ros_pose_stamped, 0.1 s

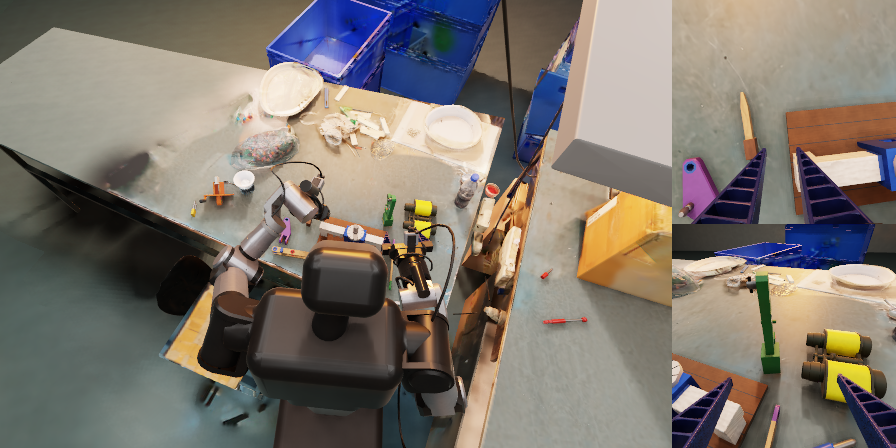R 433 -218 110, 94 14 -30, 16 -99 2, 103. L 496 81 89, 44 -18 -88, -28 -96 6, 31. Camera -172 -22 1221, 49 3 -87, 8 -100 1
right_pose: {position: {x: 0.4325, y: -0.2184, z: 0.1101}, orientation: {x: -0.803, y: -0.068, z: -0.591, w: 0.039}}
right_gripper: {position: 0.1034}
left_pose: {position: {x: 0.4959, y: 0.0809, z: 0.0895}, orientation: {x: 0.961, y: -0.128, z: 0.237, w: 0.063}}
left_gripper: {position: 0.0312}

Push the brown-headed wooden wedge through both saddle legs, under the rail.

left_pose: {position: {x: 0.5124, y: 0.0955, z: 0.0854}, orientation: {x: 0.977, y: -0.101, z: 0.186, w: 0.041}}
left_gripper: {position: 0.0302}
